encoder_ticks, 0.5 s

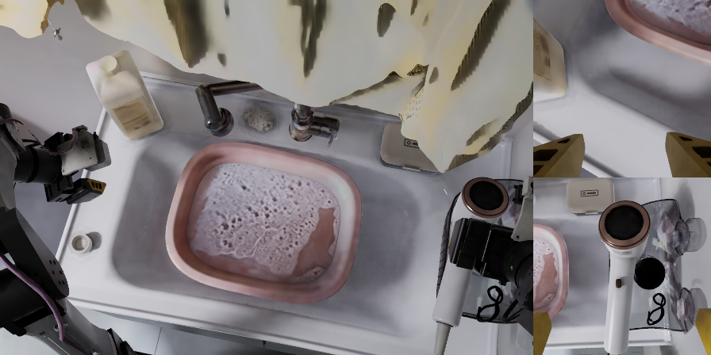R joints -14 77 98 -83 -5 -11, 273 -282 332, 47 -1 -88, -3 -100 0, 94. L joints 38 110 80 -65 37 103, 325 359 114, 31 -52 -80, -88 -46 -5, 53. Camera 58 -4 1085, 31 6 -95, 20 -98 0
1891,2925,3159,1101,1985,1925,94,2479,3305,2961,1308,2467,3219,53

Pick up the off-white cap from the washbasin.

1891,2925,3159,1101,1985,1925,94,2452,3162,2763,1402,2153,3227,52
